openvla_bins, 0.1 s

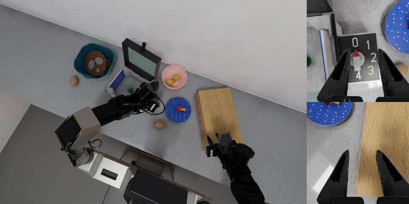R 274 159 713, -15 -51 85, 97 -23 3, 39. L -7 -25 767, 38 -23 90, 76 63 -16, 38. Camera 907, 0 -24 -97

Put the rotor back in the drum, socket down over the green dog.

136 136 123 130 130 137 103 138 133 130 129 130 130 101
